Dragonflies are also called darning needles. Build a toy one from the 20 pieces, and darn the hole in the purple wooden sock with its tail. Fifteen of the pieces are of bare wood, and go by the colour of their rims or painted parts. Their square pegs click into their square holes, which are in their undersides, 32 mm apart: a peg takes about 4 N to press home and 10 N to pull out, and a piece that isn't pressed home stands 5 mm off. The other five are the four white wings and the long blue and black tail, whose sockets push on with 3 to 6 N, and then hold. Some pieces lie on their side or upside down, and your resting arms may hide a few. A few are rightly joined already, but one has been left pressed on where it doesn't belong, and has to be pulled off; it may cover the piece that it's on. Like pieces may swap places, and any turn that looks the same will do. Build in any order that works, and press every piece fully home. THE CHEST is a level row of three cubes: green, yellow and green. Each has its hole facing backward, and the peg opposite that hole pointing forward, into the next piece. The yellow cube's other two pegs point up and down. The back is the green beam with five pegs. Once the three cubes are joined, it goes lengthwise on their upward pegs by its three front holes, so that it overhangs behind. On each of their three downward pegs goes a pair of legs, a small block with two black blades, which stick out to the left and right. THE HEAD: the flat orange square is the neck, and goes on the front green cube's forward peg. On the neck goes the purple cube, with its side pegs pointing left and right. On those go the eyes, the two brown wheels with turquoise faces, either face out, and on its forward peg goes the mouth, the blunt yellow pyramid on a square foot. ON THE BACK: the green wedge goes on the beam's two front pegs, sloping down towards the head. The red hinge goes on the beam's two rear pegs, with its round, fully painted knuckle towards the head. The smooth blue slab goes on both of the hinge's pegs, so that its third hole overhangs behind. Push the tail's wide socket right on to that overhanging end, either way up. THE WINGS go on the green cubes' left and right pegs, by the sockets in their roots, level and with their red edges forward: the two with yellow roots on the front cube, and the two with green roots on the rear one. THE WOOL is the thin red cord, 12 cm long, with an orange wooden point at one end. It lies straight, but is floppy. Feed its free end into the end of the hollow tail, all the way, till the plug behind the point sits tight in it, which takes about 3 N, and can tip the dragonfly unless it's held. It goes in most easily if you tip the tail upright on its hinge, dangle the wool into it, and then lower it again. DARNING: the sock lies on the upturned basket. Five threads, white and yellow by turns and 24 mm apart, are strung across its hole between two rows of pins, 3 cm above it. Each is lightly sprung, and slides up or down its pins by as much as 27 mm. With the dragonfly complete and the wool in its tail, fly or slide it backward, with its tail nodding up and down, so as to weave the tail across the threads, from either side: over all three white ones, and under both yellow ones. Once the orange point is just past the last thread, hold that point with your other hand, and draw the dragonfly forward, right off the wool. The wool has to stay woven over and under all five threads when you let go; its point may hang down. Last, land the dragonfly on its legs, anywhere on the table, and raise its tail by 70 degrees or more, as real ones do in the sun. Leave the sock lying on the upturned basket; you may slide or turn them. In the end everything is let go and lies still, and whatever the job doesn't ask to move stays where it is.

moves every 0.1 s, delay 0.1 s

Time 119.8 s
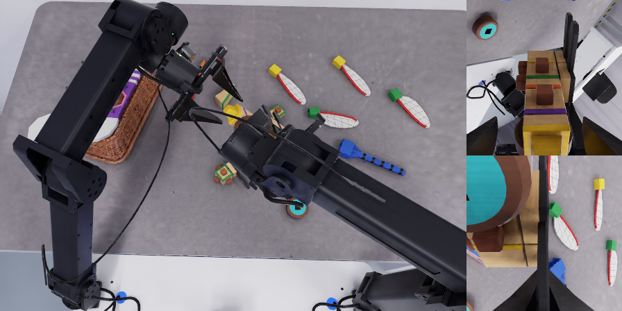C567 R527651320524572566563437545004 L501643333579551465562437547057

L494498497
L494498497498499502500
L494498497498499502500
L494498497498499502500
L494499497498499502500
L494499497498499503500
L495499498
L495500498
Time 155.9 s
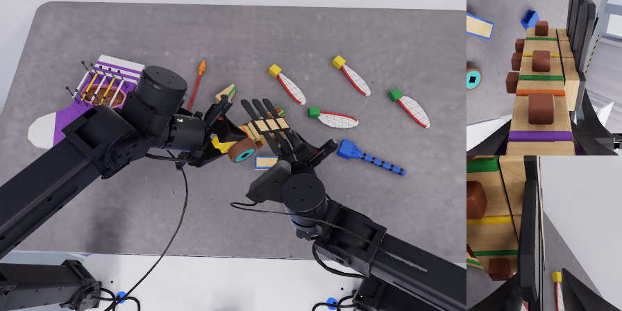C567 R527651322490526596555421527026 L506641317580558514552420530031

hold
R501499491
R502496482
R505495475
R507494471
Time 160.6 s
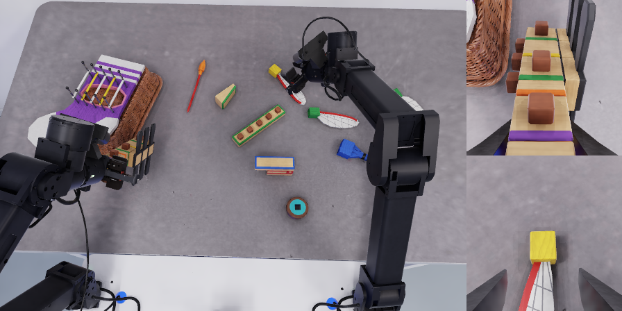C567 R537694393445565553570500572049 L442668316514589543596498472031

R500502499
R500502499
hold
R500502499
hold
R498504502
R496506505
R491510509
R487512512501499499500
R485514513
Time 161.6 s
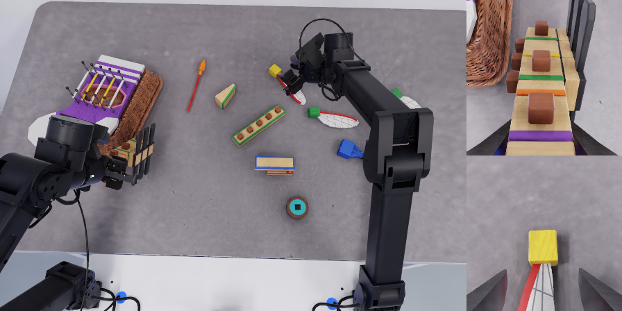C567 R535698396445565552569500573049 L442668316514589543596498472031

R487514514
R490511512
R492509511
R496503507
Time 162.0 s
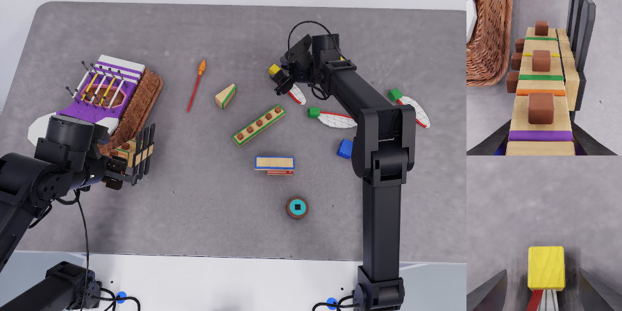C567 R530704399445565552568500573049 L442668316514589542596498472031

R498500504
R500498503502500499460
R500498503502500499460
R500498503501500499474
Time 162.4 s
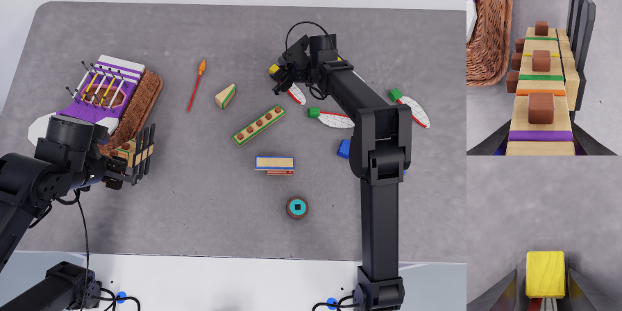C567 R530704400445565552568500573023 L442668316514589542596498472031

R500498503501500499486
R500499502501500499486
R500499501501500499486
R500497501
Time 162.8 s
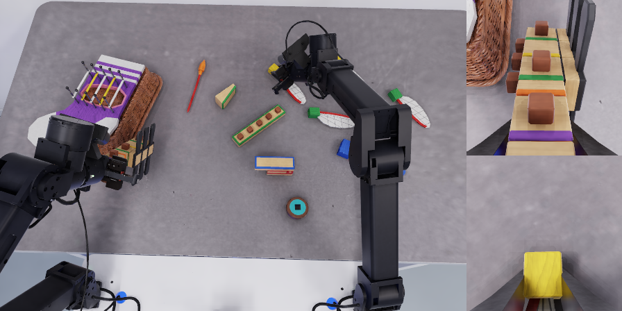C567 R530704400445565552568500573023 L442668316514589542596498472031

R500495501
R500489501
R500482502
R500475502
R500471502
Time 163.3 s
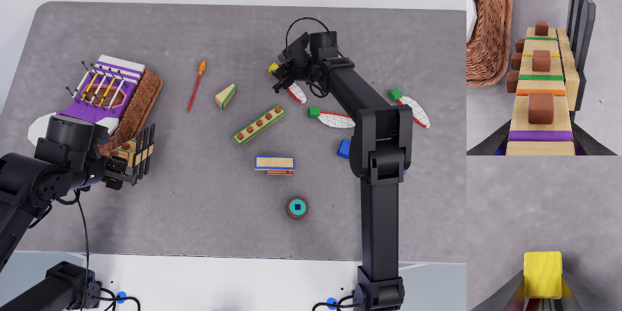C567 R530699400445566551568500573023 L442668316514589542596498472031

R500480502
R500489501
R500495500
R500495501
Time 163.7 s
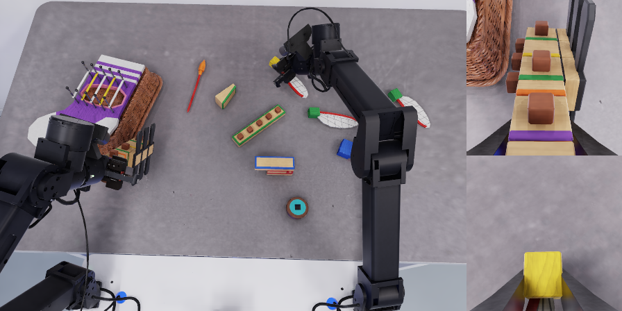C567 R530696400445565552568500573023 L442668316514589542596498472031

R500495501
R500495501
R500495502
R500495502
R500495502
R500495502
R500495501
R500496501
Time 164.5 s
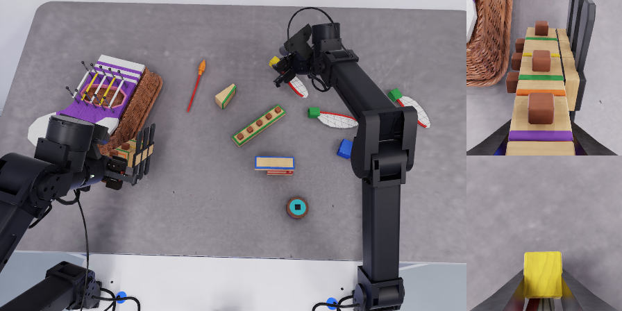C567 R530696400445566552568500573023 L442668316514589542596498472031

R500496501
R500497501
R499497501
R500497500
R500498500
R500498500
R500497501
R500498501
R500498500
R500498500
R500498501
R499497501
R499497501
R498495492499499500490 L504499499501503503490
R495492483497497500490 L508499497502505506490
R491488467494494501490 L514498495503509511490
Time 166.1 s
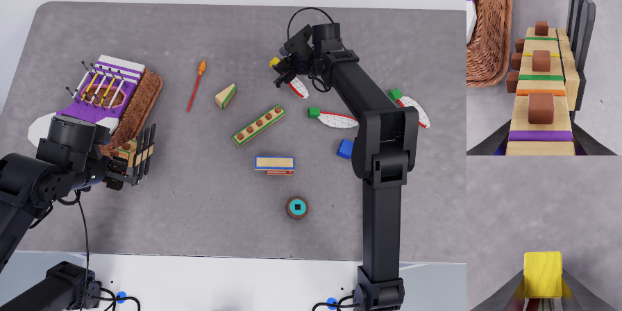C567 R530694396444567549567502574023 L444668315511589543594504467031

R487485455492491503490 L517497494505511515490
R484482443490488504490 L520497493506514519490
R483481436488487504490 L521496493507515522490
R482480432487486503490 L522496493508515523490
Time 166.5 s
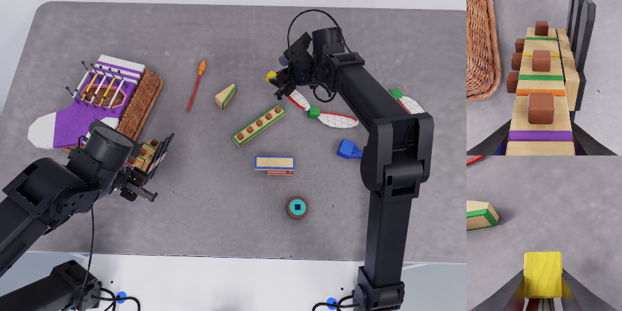C567 R525689378437570534558513580023 L452667311502588548583525451031

R482481430487486503490 L522495493509515523490
R482481430487487504490 L521495493509515523490
R483481430487487504490 L521494494509516523490
R483480430486486504490 L521494494510516524490
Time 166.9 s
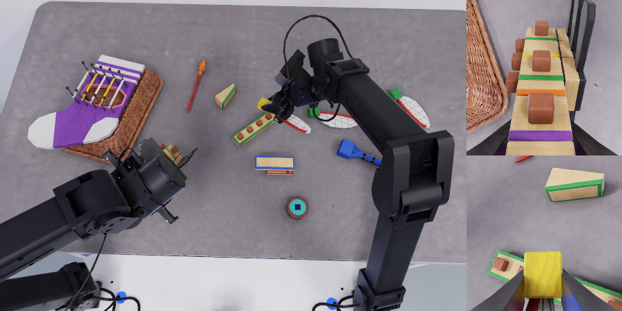C567 R518680350430571509542530586023 L464666307490580559555554437031

R483480430486486504490 L521494494510516524490
R484480429486487504490 L521494494510516525490
R484479430486487504490 L521493494510517525490
R484479430486487504490 L518493495510515522490
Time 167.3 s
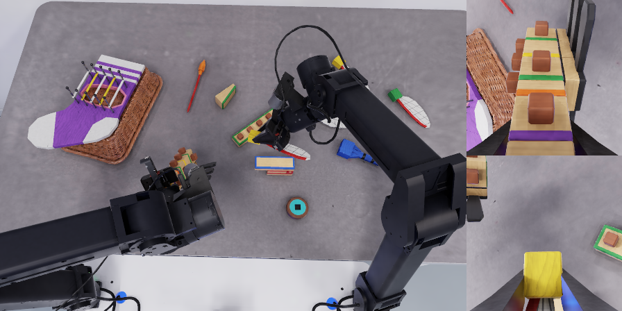C567 R512673325428568485526546585023 L473665303484570570521572434031

R483479430486487504490 L515493496509513520490
R475483446489490503490 L511493498508510516490
R467486462491493503490 L508494499507509513490
R467492482494497502490 L504494501506506510490
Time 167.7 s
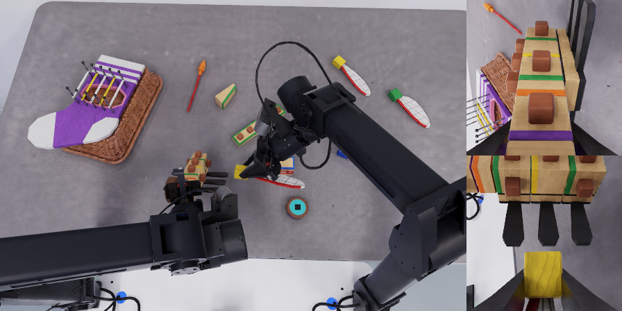C567 R503668308429563469514556582023 L478665301483563576502577436031

R470495495497499502490 L502495501505504508490
R479498501 L499496502504502506490
R485498501 L498496502503501504490
R493498501 L497496502503500503490
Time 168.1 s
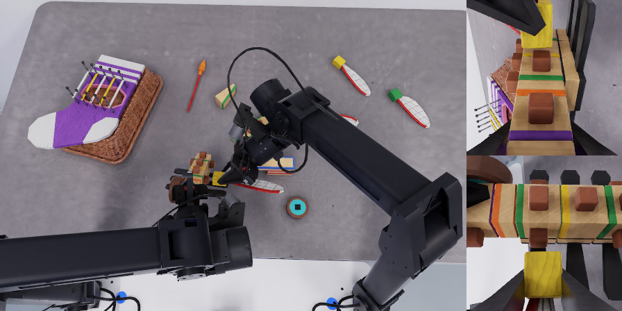C567 R494667307429562467512558581023 L479664301483561577496578438031

R497499500 L497496502503500503490
R499498499 L497497502503500503490
R499498499 L498497503503500503490
R499498499 L498497503503500502490
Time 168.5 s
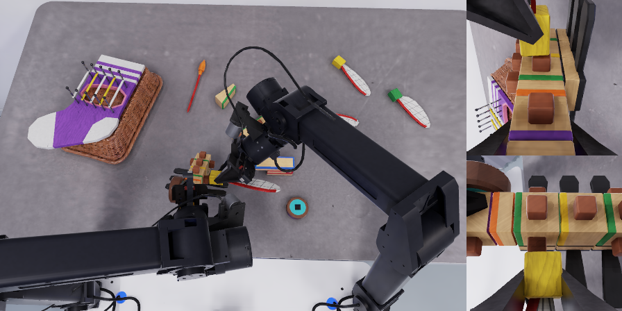C567 R494667307429562467513558580023 L479664301483561577496578438031

L498497502503500502490
L497497502503500502490
L497497502503500502490
L497497502503500502490
L497497502503500502490
L497497502503500502490
L497496502503500502490
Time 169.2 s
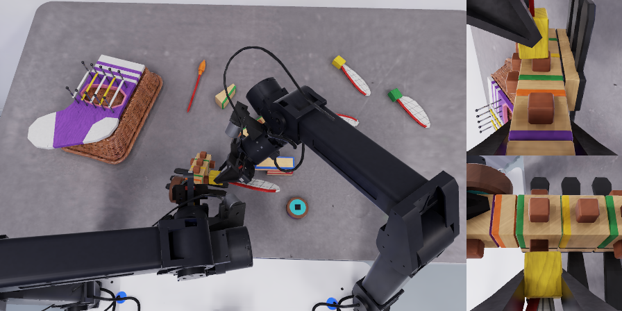C567 R493667307429561467512558580023 L479664301483561578496578438031

L498497502503500502490
L498498501
L499499501
hold
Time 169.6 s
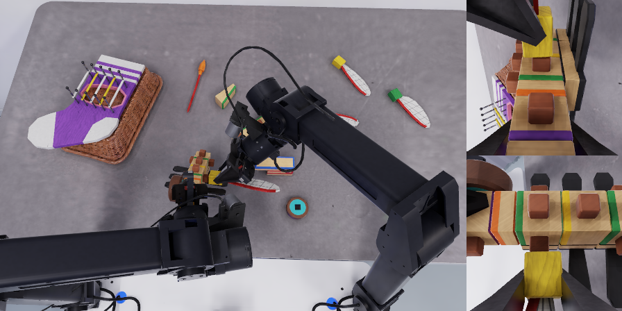C567 R493667307429561466512558580023 L479664302483559579495579439031

L498499501
L498499501
hold
hold
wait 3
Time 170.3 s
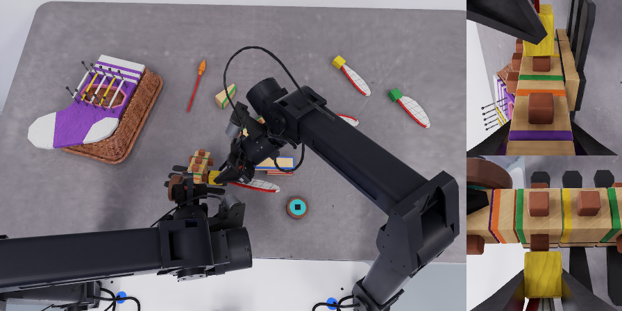C567 R493667307429561466512558580023 L479664302482558579494580440031

hold
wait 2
R500500498500502503490
R500500497501504506490
R499500500501504505490
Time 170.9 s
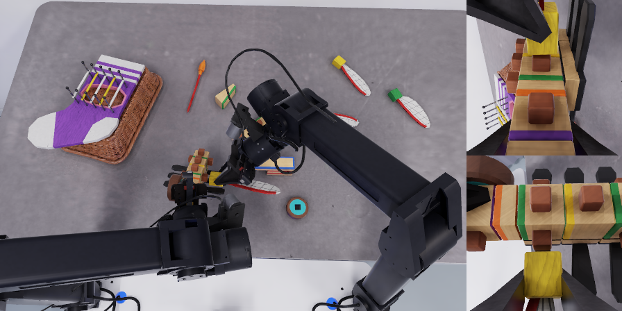C567 R494667305426559468512559580023 L479663302482558579494580440031

R498500503501502503490
R498501503
R497501502
R497501502
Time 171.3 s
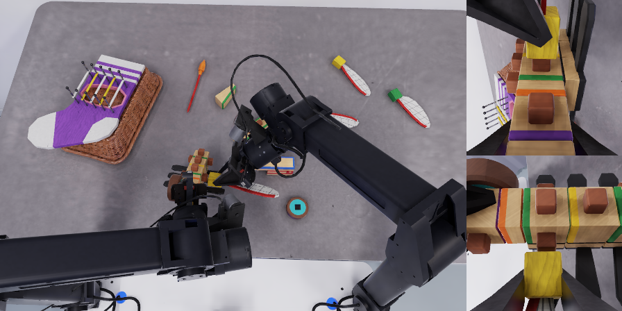C567 R493667306424557469512559580023 L479664302482558579494580440031

R496501502
R496501503
R495501503
R497501502
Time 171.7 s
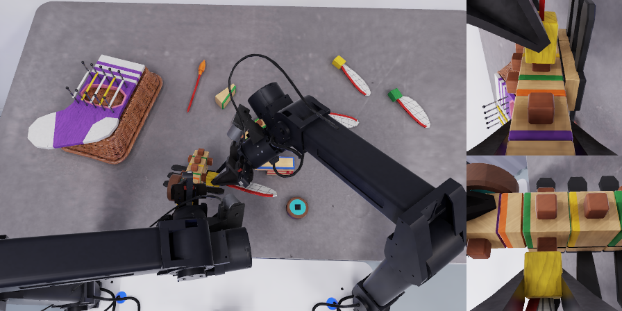C567 R492666306424557469512559580023 L478663302482558579494580440031

R498501502
R498501502
R498501502
R498501502
R498502502
R498501502
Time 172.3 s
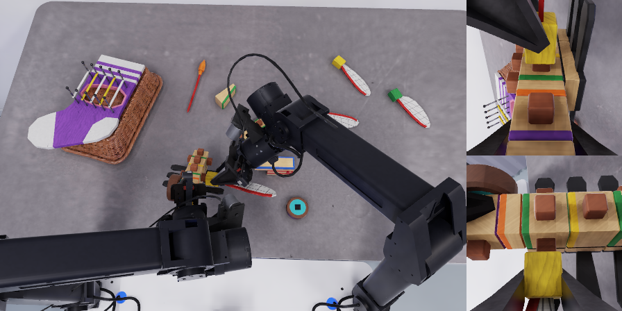C567 R492667306424558469513559580023 L478663302482558579494580440031

R499501501
hold
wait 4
R496500501501499501490 L503500499499500499490
R493499501500498502490 L505500499499500498490
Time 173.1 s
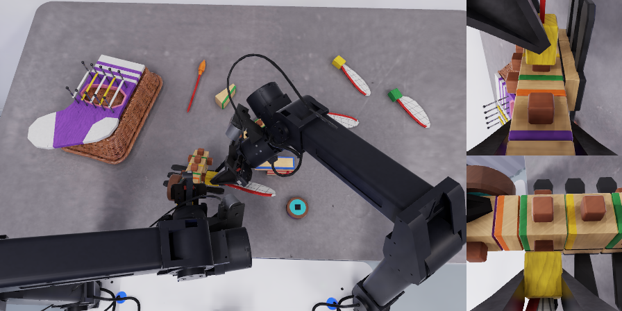C567 R491667307424558469512559580023 L479663302482558579494580440031

R492498501 L505501499
R494496501501498503490 L507500498500500496490
R494495501501498503490 L509500498500501495490
R494494501502498504490 L511500498500501494490
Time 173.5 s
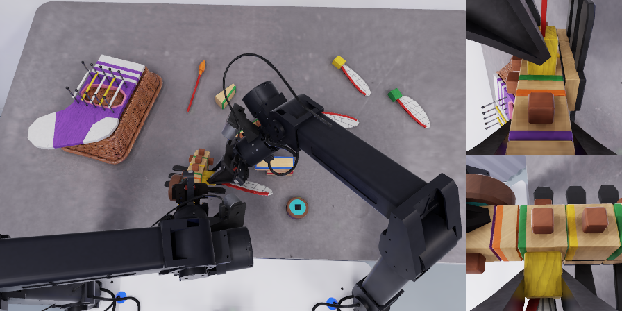C567 R490667307425557468511559580023 L479664302482558579495580440031

R493493501502498505490 L513500497500501493490
R492492501503498506490 L515500497500502492490
R491491501503498506490 L518500497500502491490
R490490502503498507490 L520500496499502489490
R489489502504498508490 L522500496499502488490
R488488503504498509490 L525500495499503487490
R486487503504497509490 L527499495499503486490
R485486503505497510490 L529499495499503484490
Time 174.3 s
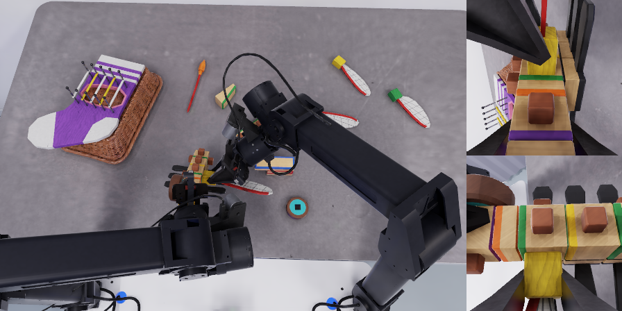C567 R490667307424557468511559580023 L479664302482558579495580440031

R500500500500500500490 L500500500500500500490
hold
hold
L502499500
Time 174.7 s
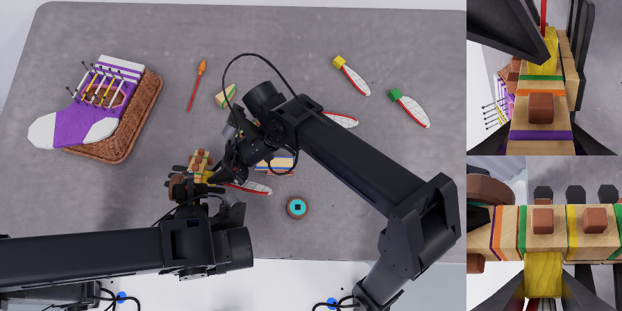C567 R490667307425557468511559580023 L479664302482558579494580440031

L503500500
R499499499500500501515 L502500500
R499499500500500500515 L502499500
R499499500500500500511 L502499500
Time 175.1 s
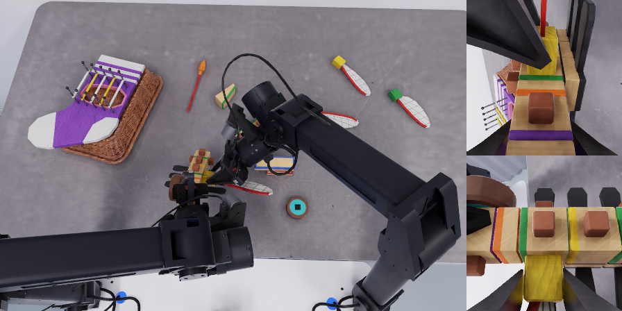C567 R489667306424557468509559581037 L480664302483559579496580440031

R503501501
R503501502
R502501502
R502501502
R507498503
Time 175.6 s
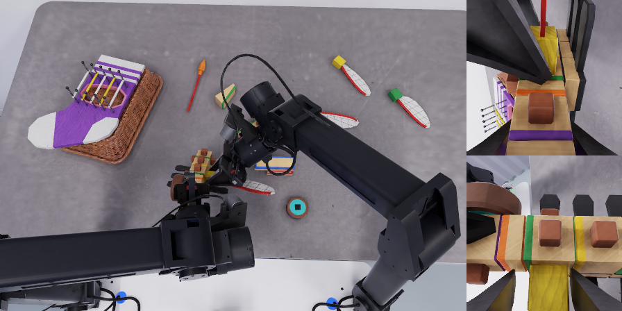C567 R489667306424557468509559581037 L480664302483559579496580440031

R511495505
R516492507
R519491507
R518492506
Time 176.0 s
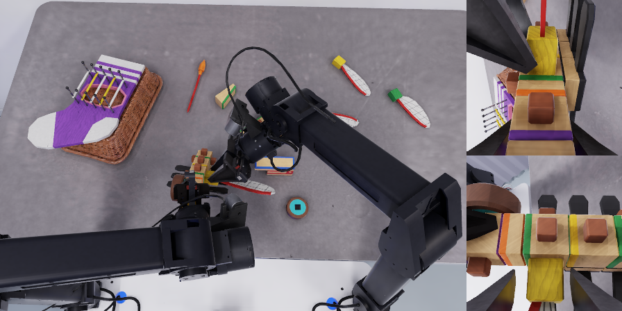C567 R493663309424557468510558581037 L480663302483559579496580440031

R516493504
R509497502502497500500 L497501499501504502490
R504501501504495502500 L495503499502507504490
R500505502509490504508 L491503498504514507490
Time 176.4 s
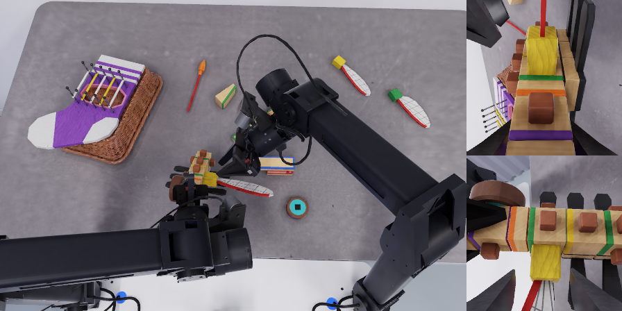C567 R495662310424556468506555583037 L479665301485558580491580440031

R498506502513487506508 L490503498505519509490
R497506502517483508500 L488504497506524511490
R495507502519480510500 L487505497507527513490
R495508502521479510500 L489503497507525512490
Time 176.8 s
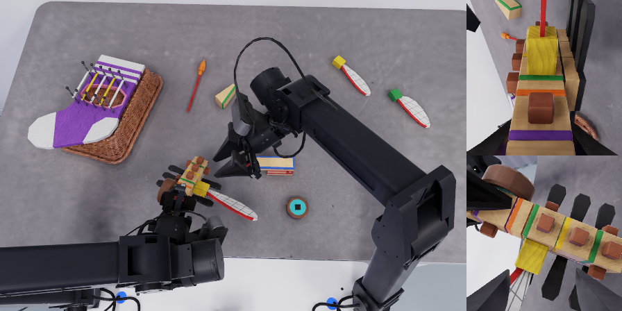C567 R492664312425555464479532592045 L471668299503552585462579453031

R495508502521479510500 L492502498506522511490
R495507502521479510500 L495501498505518508490
R496508502521478510500 L497502498503515506490
R496508502521478510500 L500501498501510504490
